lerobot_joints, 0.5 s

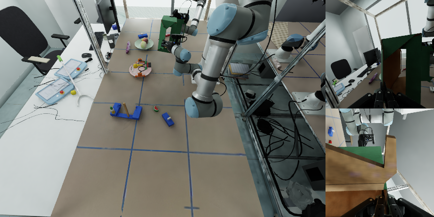R joints 18 -98 106 50 65 -83, 347 -311 400, 54 77 33, -13 -30 94, 4. L joints -21 -114 -106 -170 -76 -2, 405 11 353, 50 -85 -15, -85 -46 -26, 4. Camera 388 1115 996, 1 -56 -83, -100 -3 1
{"right_j1.pos": 17.7, "right_j2.pos": -97.5, "right_j3.pos": 106.0, "right_j4.pos": 50.1, "right_j5.pos": 64.6, "right_j6.pos": -82.9, "right_grip.pos": 5, "left_j1.pos": -21.3, "left_j2.pos": -113.7, "left_j3.pos": -106.4, "left_j4.pos": -170.4, "left_j5.pos": -76.3, "left_j6.pos": -2.1, "left_grip.pos": 4}

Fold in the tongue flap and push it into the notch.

{"right_j1.pos": 17.7, "right_j2.pos": -97.5, "right_j3.pos": 106.0, "right_j4.pos": 50.0, "right_j5.pos": 64.7, "right_j6.pos": -82.9, "right_grip.pos": 0, "left_j1.pos": -16.2, "left_j2.pos": -114.3, "left_j3.pos": -107.2, "left_j4.pos": -169.5, "left_j5.pos": -65.5, "left_j6.pos": 0.7, "left_grip.pos": 0}
